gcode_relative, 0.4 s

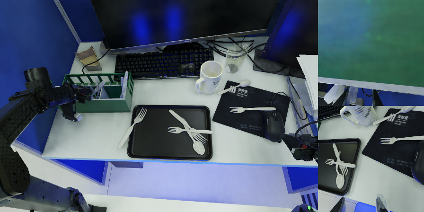R 208 -271 200, 64 47 -61, 22 -87 -44, 30. L 402 358 116, 65 -29 -71, 30 95 -11, 23. Camera -2 3 723, 49 11 -87, 7 -99 -9

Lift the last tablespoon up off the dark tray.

T1 G91 G1 X1.6 Y18.5 Z-7.4 A-8.6 B-1.9 C13.7 S23.0
T2 G91 G1 X-22.4 Y6.0 Z30.1 A0.1 B0.0 C0.0 S23.6
